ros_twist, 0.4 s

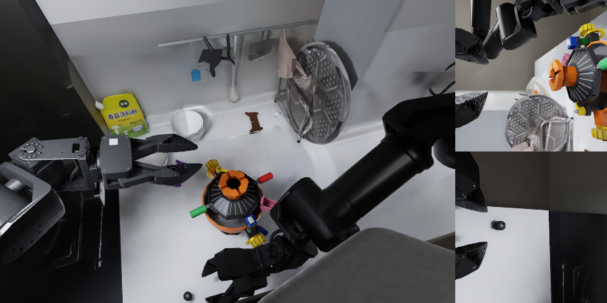R 227 110 77, 3 68 -73, 100 -4 0, 45. L 418 73 355, 0 -97 -26, 100 0 0, 40. Camera 143 81 766, 54 -15 -83, -26 -97 0

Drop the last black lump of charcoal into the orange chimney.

right_twist: {linear: {x: -0.003, y: 0.014, z: -0.023}, angular: {x: 0.03, y: 0.02, z: 0.00}}
right_gripper: {position: 0.046}
left_twist: {linear: {x: 0.000, y: 0.000, z: 0.000}, angular: {x: 0.00, y: 0.00, z: 0.00}}
left_gripper: {position: 0.040}
